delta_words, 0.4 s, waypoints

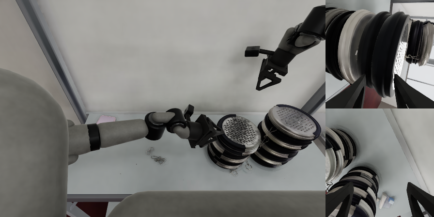R 373 348 492, -16 98 8, 48 0 88, 69. L 199 451 328, 90 40 17, 40 -91 9, 37. Base. Camera 618, 2 71 71, 100 -2 0

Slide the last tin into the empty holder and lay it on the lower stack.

R tipaway 0 open 1 L left 47 up 9 near 8 tipnear 1 tipleft 1 open 6 B500500500
